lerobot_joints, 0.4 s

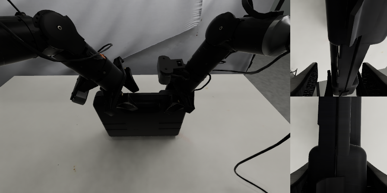R joints 30 101 -80 26 65 -76, 316 -75 190, 4 46 -89, 100 0 4, 52. L joints -33 92 -78 -25 54 -109, 298 26 231, 18 -51 -84, 98 -1 21, 55. Camera 14 -10 489, 74 1 -67, -1 -100 -2
{"right_j1.pos": 29.9, "right_j2.pos": 100.9, "right_j3.pos": -79.8, "right_j4.pos": 25.8, "right_j5.pos": 65.1, "right_j6.pos": -76.5, "right_grip.pos": 53, "left_j1.pos": -33.0, "left_j2.pos": 91.5, "left_j3.pos": -77.6, "left_j4.pos": -25.3, "left_j5.pos": 54.4, "left_j6.pos": -108.8, "left_grip.pos": 55}

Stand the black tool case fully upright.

{"right_j1.pos": 27.4, "right_j2.pos": 104.4, "right_j3.pos": -84.9, "right_j4.pos": 29.1, "right_j5.pos": 67.7, "right_j6.pos": -80.2, "right_grip.pos": 12, "left_j1.pos": -31.0, "left_j2.pos": 97.5, "left_j3.pos": -81.2, "left_j4.pos": -22.7, "left_j5.pos": 60.2, "left_j6.pos": -111.6, "left_grip.pos": 55}
